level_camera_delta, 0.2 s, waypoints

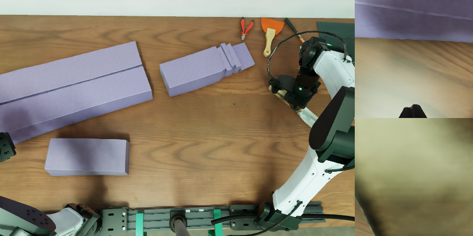R 432 732 301, 27 94 -21, 66 -2 75, 32. L -456 677 133, -13 95 30, 91 0 42, 0. Camera 785, 3 95 32, 100 -4 0

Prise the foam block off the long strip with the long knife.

R506530482489502495468 L500500500500500499500
